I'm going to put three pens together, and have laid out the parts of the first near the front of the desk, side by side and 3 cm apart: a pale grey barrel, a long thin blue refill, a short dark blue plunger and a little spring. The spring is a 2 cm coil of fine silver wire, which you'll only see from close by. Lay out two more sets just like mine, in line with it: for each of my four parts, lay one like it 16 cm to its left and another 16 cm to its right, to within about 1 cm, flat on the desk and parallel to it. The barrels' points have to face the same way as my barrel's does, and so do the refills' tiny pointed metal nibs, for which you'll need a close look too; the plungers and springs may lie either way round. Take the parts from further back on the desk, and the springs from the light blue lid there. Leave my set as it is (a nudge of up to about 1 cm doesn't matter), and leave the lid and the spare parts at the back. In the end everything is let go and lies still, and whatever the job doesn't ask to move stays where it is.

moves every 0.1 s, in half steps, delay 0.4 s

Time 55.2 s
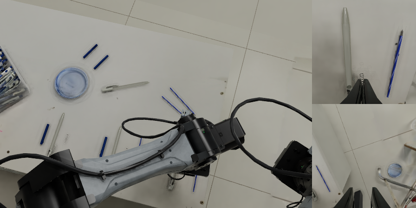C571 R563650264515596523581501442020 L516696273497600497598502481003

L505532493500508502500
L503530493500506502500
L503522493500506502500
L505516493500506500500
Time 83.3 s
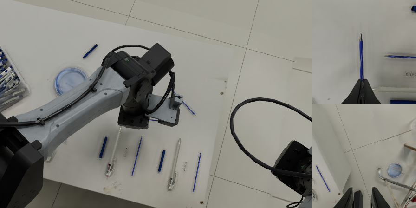C571 R563650264515596523581501442020 L488691302504600497489497401002

L438460493511440492500
L438464493511440494500
L438466493511440494500
L436470494511440494500
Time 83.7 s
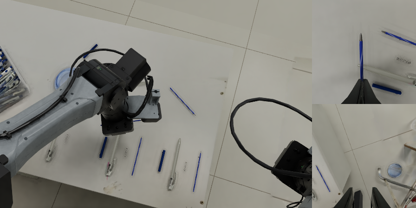C571 R563650264515596523581501442020 L477689298504600499518498402002

L438476493511440494500
L439478495511440494500
L447484496511440494500
L451486497512440496500
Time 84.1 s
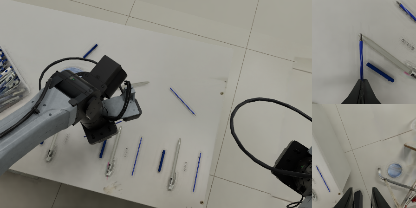C571 R563650264515596523581501442020 L466690294503600501545499411002

L460490502512442496500
L464492505514442496500
L471494508514440496500
L477496510514440496500
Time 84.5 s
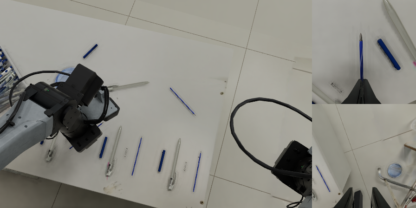C571 R563650264515596523581501442020 L456692291503600501569499427002

L486496516514440496500
L493496517514442496500
L497488521514456498500
L497488521512470498500
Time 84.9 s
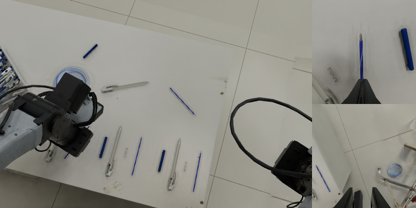C571 R563650264515596523581501442020 L450696288501600502588500452002

L499488518512482498500
L498494514510490498500
L498498512508494501500
L498498514508496501500
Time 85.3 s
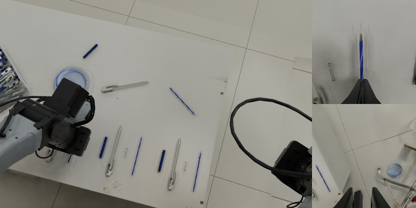C571 R563650264515596523581501442020 L449699288501600504596500472002

L498496514506496501500
L498490514508496501500
L498486514508496501500
L498482512506498501500
